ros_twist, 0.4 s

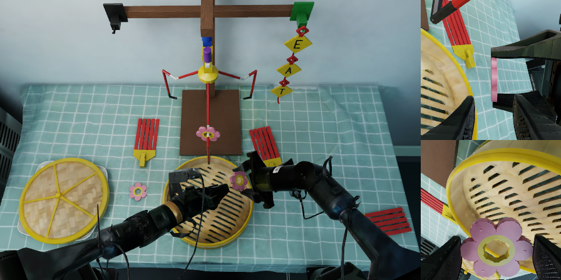R 246 -83 156, 21 58 -79, -84 -30 -45, 56. L 215 -23 177, 51 -75 -43, -20 -59 78, 30. Camera 0 -10 949, 41 1 -91, 0 -100 -1

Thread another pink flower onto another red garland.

right_twist: {linear: {x: 0.004, y: -0.001, z: 0.001}, angular: {x: 0.00, y: -0.01, z: -0.01}}
right_gripper: {position: 0.045}
left_twist: {linear: {x: 0.000, y: 0.000, z: 0.000}, angular: {x: 0.00, y: 0.00, z: 0.00}}
left_gripper: {position: 0.030}
